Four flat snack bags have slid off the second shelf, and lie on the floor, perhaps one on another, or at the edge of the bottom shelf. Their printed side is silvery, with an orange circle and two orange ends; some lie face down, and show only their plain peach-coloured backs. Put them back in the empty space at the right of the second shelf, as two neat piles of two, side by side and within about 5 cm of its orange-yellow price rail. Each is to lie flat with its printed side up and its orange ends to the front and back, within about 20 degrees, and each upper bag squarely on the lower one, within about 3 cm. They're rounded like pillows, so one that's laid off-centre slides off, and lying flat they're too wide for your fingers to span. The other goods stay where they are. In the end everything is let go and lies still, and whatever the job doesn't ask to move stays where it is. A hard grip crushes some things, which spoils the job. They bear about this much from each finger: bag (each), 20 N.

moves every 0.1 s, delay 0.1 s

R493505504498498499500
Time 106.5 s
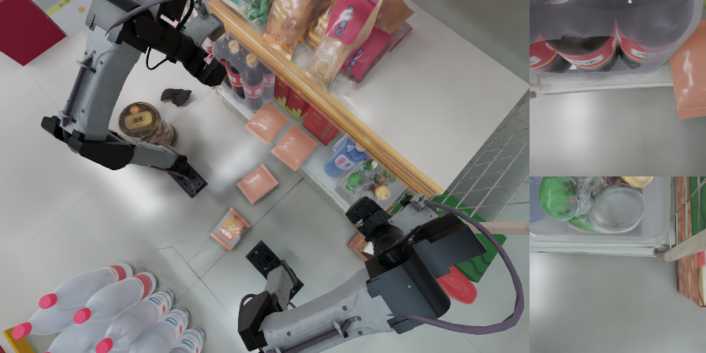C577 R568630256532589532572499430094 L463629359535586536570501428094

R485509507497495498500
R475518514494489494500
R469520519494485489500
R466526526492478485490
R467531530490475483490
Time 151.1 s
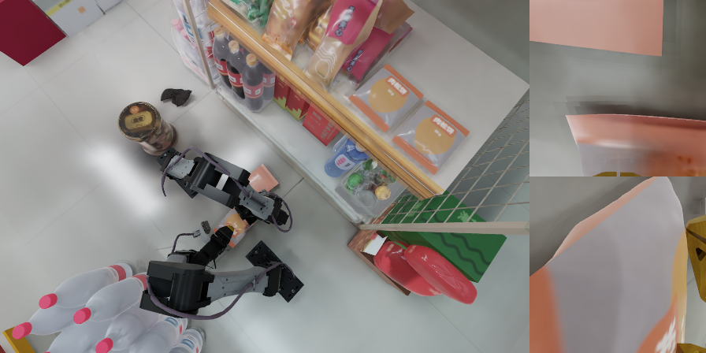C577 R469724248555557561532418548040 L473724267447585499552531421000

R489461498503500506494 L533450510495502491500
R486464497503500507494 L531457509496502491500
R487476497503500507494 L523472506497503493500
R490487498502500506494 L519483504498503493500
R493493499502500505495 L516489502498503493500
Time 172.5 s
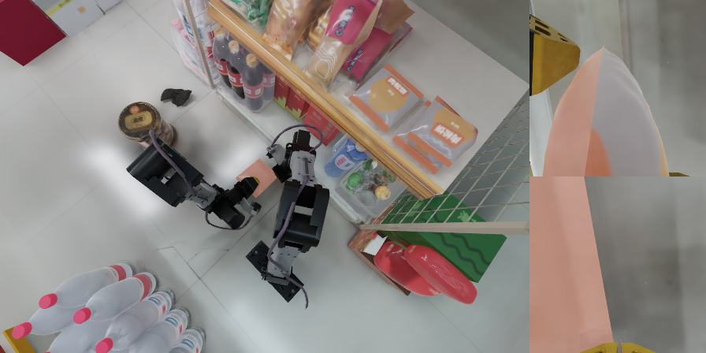C577 R515714304473596503576520562000 L494710294570545555464589473032

R510475520510500499500 L496494506499498497507
R510475520510500499500 L496494506500498497500
R509478517509500499500 L498495505500498498500
R506486511506500499500 L499497503
R502495504 L499499502
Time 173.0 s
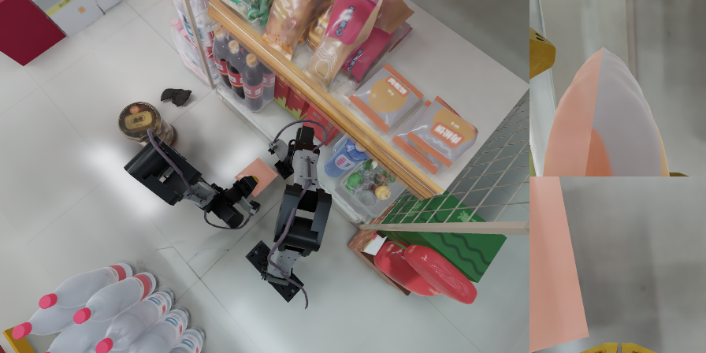C577 R517708309473596511576514563000 L493709294571544555466590472032

L498500502
L499500502
hold
hold
hold
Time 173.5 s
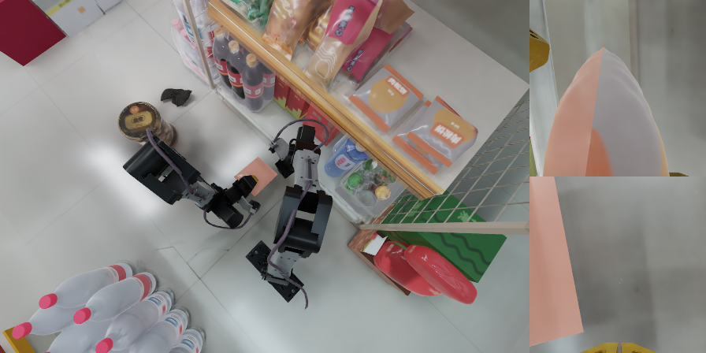C577 R517708309473596511576514563000 L493709295571544556466590472032

hold
R501497499 L499497498498500501500
R501494499501502499500 L497494497497499502500
R505485497504506498514 L499491499486496505500
R509478494506509496507 L504490499476493507500
R513475489509514495509 L508490500463489509500
R516479485509517495506 L508492502455486512500
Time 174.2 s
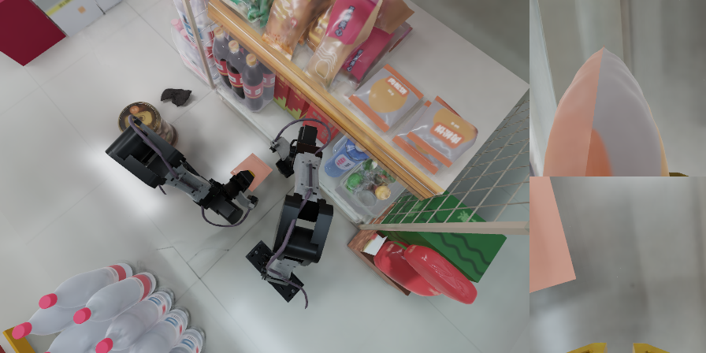C577 R520699309477595523581505559011 L489704301557561555460579454032

R516484480509519496515 L504494501451487514500
R516488480509519496511 L502495497448488514500
R514493480510517498516 L499494492447490512500
R512497481510514499511 L498493490446490511500
R508503483508508501517 L498492488446491509500
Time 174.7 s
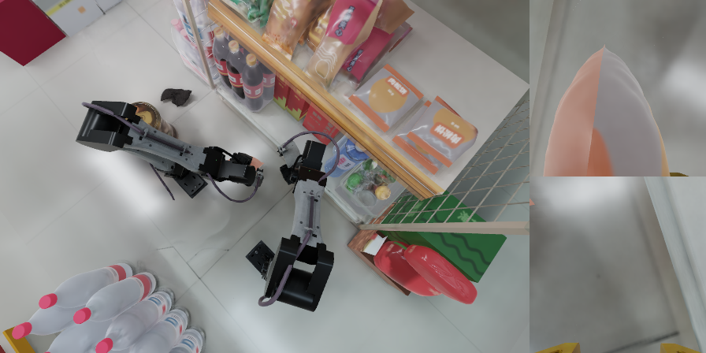C577 R526692304487588545590492542037 L482703311529593523471531409032

R504507487508502502512 L500490487446492506500
R497512492508493502518 L500491488446492502500
R490515495508486502513 L501493489446491499500
R480518498510476498509 L499498489446489496500
R474520499511470495500 L499500491446487492500
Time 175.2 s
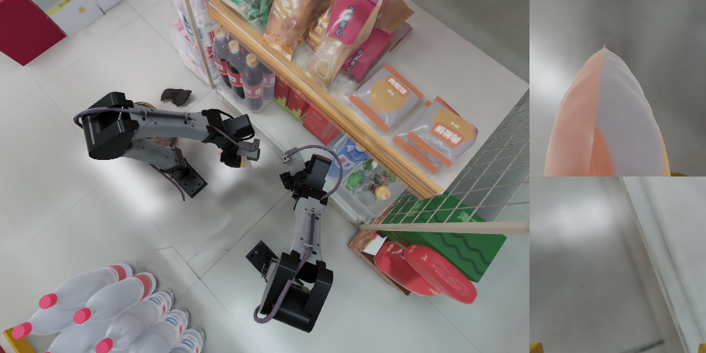C577 R526693303483581556587485548060 L474704314519595477496477403032

R462526496512463489500 L501501494448484488500
R452531493513458483500 L503500498451482484500
R442534487514456477500 L508500504457481481500
R440533483515456474500 L512500510463480479500
R442531480516458471500 L515501515470481478500
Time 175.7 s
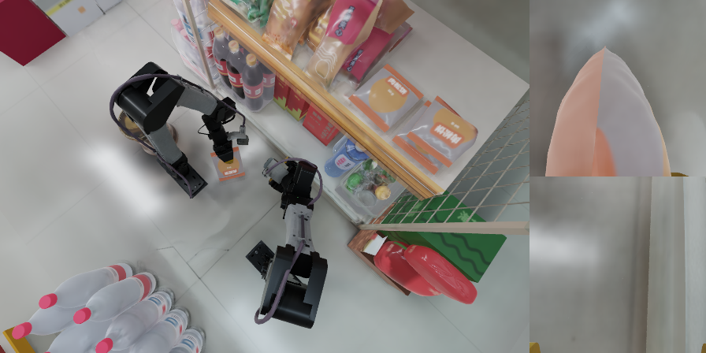C577 R509698304470569565547451573061 L467711315535568436521428434032

R446530479517460470500 L515503518474480479500
R452530478516464470500 L516505516480483480500
R458530478515468471500 L517507514485484482500
R467527481513473474500 L517505510490488485500
R474525483511478477500 L517504508493489487500
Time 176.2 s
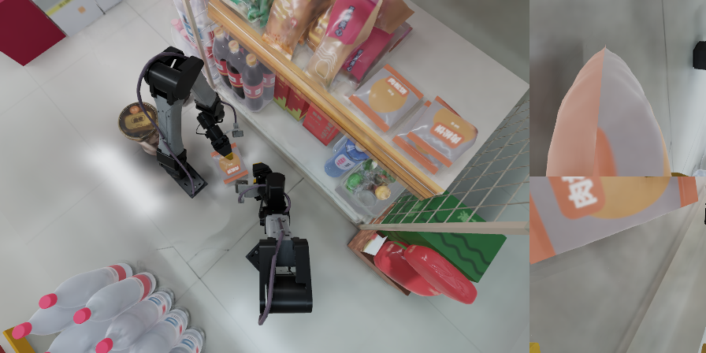C577 R488702300459560569490422562061 L467717318553546429522412459032

R483523485507484482500 L516502507496491489500
R488521486504488486500 L515500506496492490500
R494519488500494491500 L514503505496492491500
R498517489498497494500 L514508504496493492500
R500515490496499496500 L514510502496493493500
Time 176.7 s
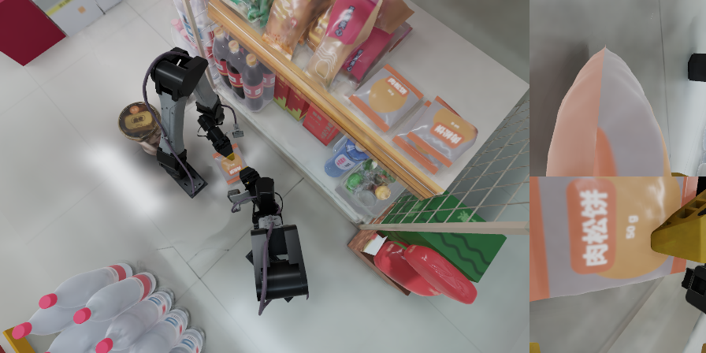C577 R483705298456558569469418549061 L468720318556544430519411459032

R500515490496500497500 L514511501495493493500
R500514491496500497500 L513507501494493494500
R500514490496501498500 L512504499493494494500
R501512492496501498500 L512501501495494494500
R501507495 L511500502496495495500
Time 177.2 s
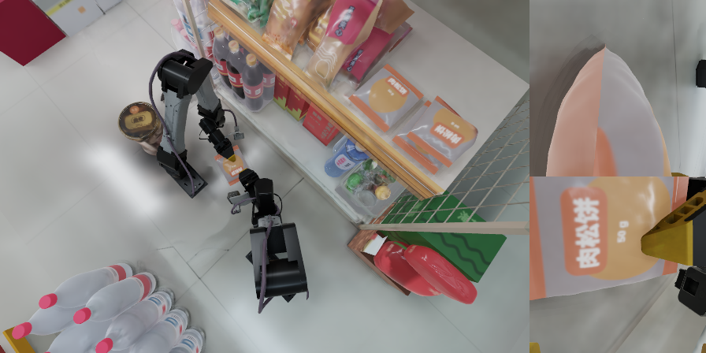C577 R483708296458561567467421551061 L469724318558543431519410460032

R500503499 L510499502496495495500
R500502499 L510499502496495495500
R500502499 L510499502496495495500
L510499502496495495500
L509498502497496496500
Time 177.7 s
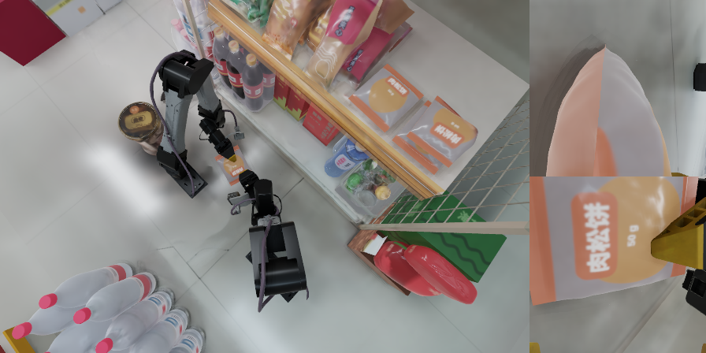C577 R483708296458561567467421551061 L470724318560541431518409462032

L507497502498497496500
L505497502499498497500
L503498501499498498500
L501498500
hold
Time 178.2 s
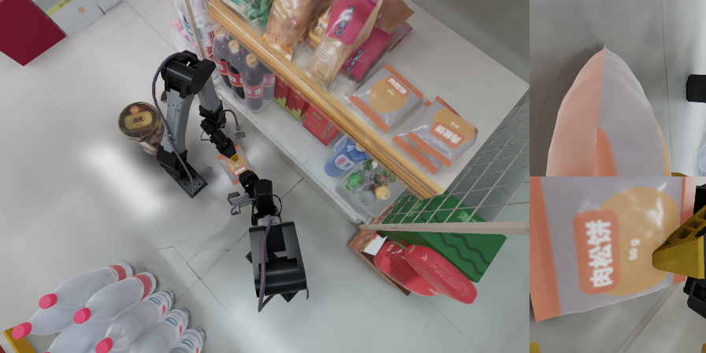C577 R483708296458562567467421552061 L472724319563538432517408463032

hold
hold
hold
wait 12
L502499498503500503515
L503499496506501505515
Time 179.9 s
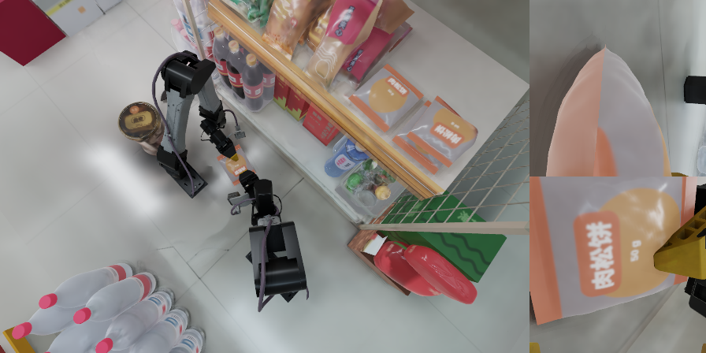C577 R483708296458562567467421552061 L471724318563539433517409463042

L506497496508500508524
L507495499510500509516
L505499501510499511508
L504504502509499512500
L503507502509498513500
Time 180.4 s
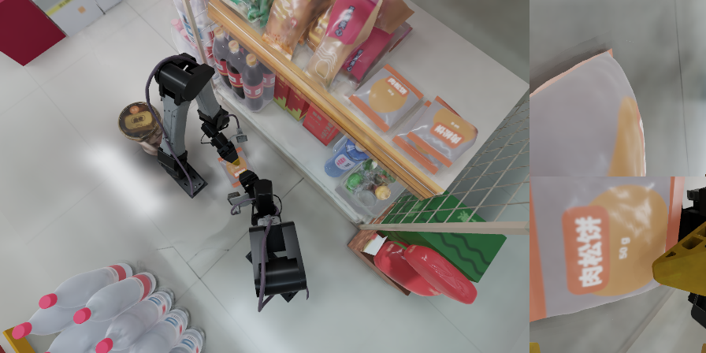C577 R483708296458562567467421552061 L473724315559550437522415453062

L502508503509498513500
L499505507507498511500
L496503512505498507500
L491501519504498504500
L488499526505499502500
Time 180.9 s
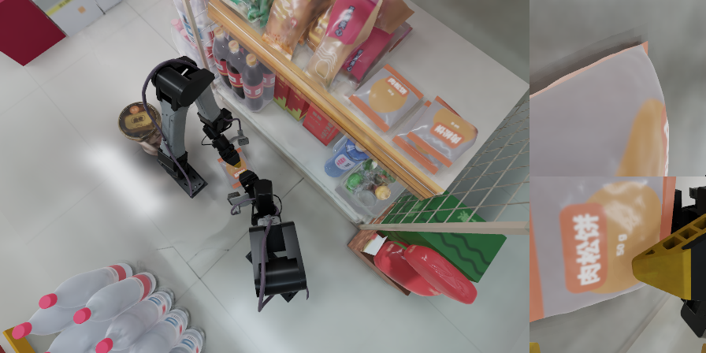C577 R483708296458562567467421552061 L471725314553558438533419452062

L487498535508500499500
L486498539510502497500
L484491536510504499495
L483485534511506500495
L486485529515508505494
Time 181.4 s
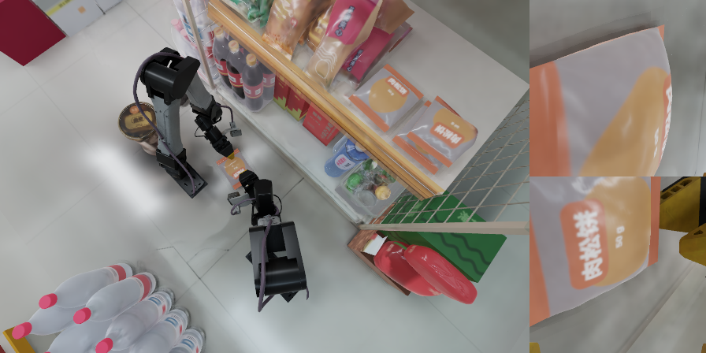C577 R483708296458562567467421552061 L463721322553558438537418455058

L489488530520509509494
L494491523520509512494
L496493516517507515494
L499495510513505514494
L500496509510502512494
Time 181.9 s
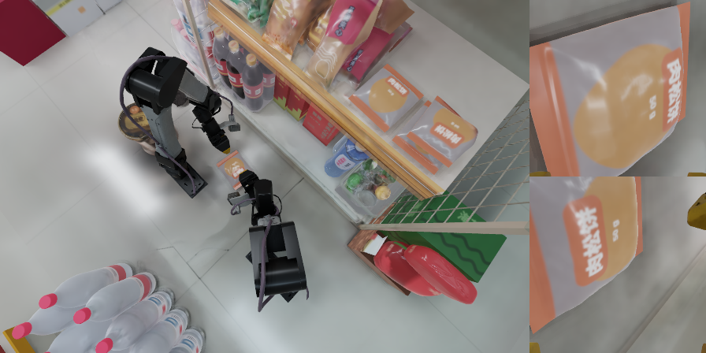C577 R483708296458562567467421552061 L461716327540573444539432438047

L499498508507500508494
L499498509506499506494
L499498509505499504494
L500498508505500503494
L501498508505500502494
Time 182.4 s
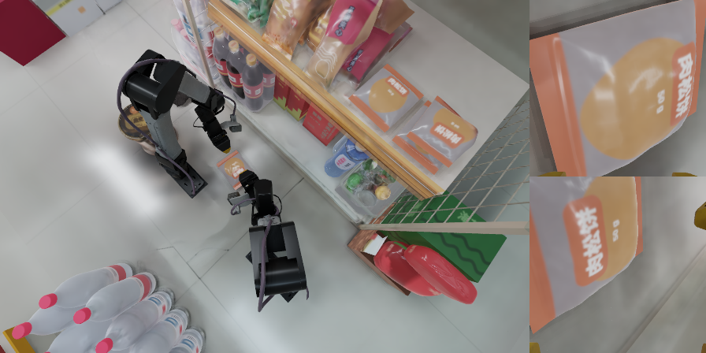C577 R483708296458562567467421552061 L461716327535576446542435436034

L501498508505500502494
L501498508504500501494
L501499506503500500494
L501500505502500500494
L502500505502500500494
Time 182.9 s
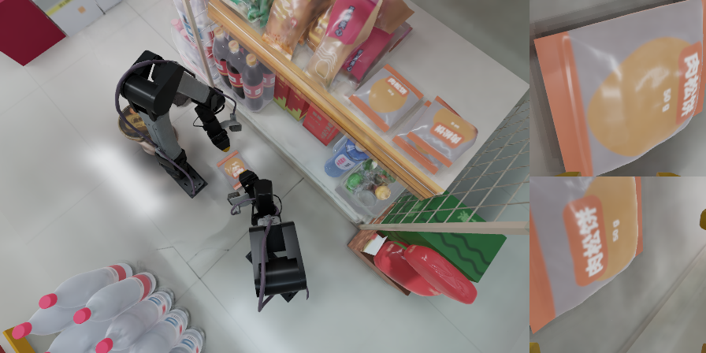C577 R483708296458562567467421552061 L460716328533578448544438435024

L502500504502500499494
L502499503501500499494
L502499502501500499494
L502500502501500499494
L501500501500500499495
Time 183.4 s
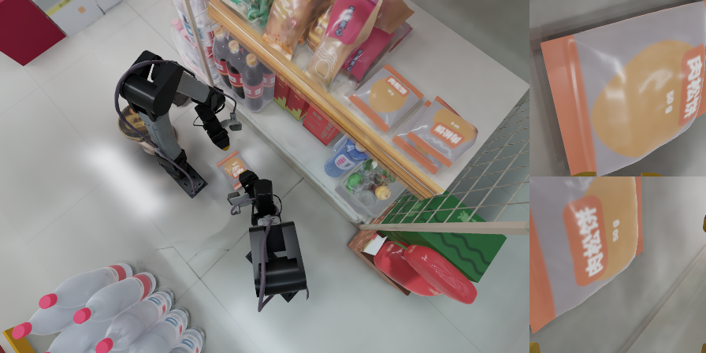C577 R483708296458562567467421552061 L461716329533579449544439434013

L501500500500500500495
L501500500500500500495
L500500499500500500495
hold
hold
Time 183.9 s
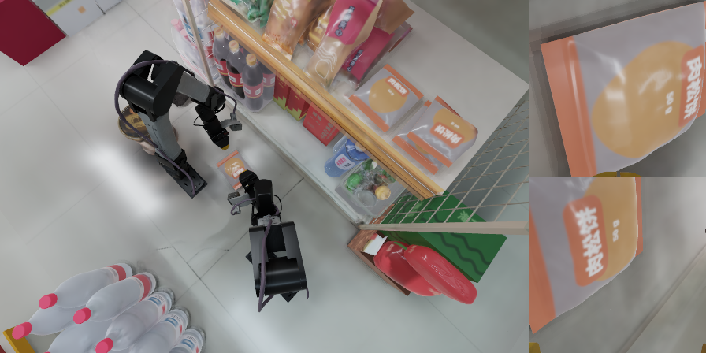C577 R483708296458562567467421552061 L461715329533579449544439434000

hold
R498508501501498500500 L499506498500499500500
R497515502501497500500 L498512496500497500500
R495527502500495500500 L495520489498496500500
R494531503500493500500 L491526479494494502500
R493532504501492500500 L489528475492493503500
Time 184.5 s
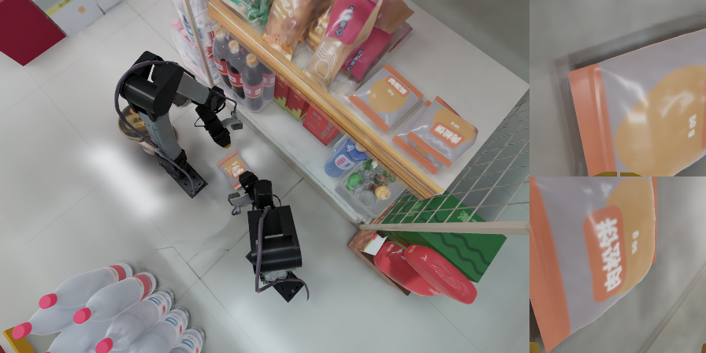C577 R481718296454562564465421551061 L462722330537582456544443431000

R493530504502492499500 L489527474491493503500
R494523505502494499500 L491521477491494502500
R494516506501496499500 L492516479491495502500
R492506511 L492516480492496502500
R490500514503499500500 L493519481493497502500
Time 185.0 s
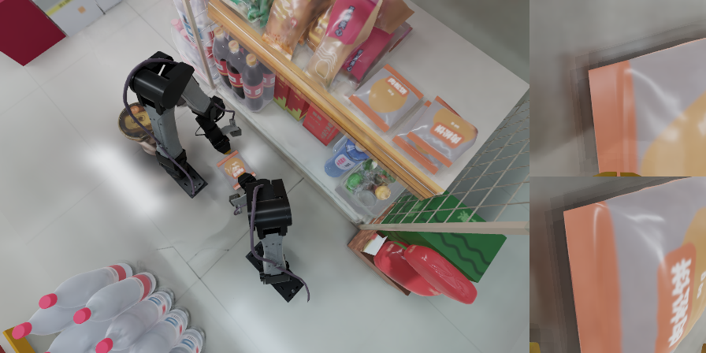C577 R479727299451562562463421549061 L461729328539581457547442433000

R486497519 L492515481492498502500
R483499519 L492508482492498502500
R482498523 L493503484493498501500
R483498525 L494503485494498501500
R485497523 L494503485494499501500
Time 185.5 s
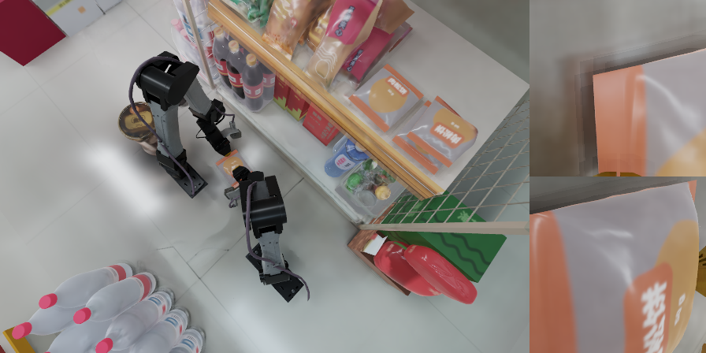C577 R472726306450562561462421548061 L461732327539581456548442434000

R489498520 L494502485493499501500
R493499513501502500495 L494502487494499501500
R496498509502501500495 L496502491496499501500
R497496507503501501494 L497501494
R496495508503501501494 L499500497
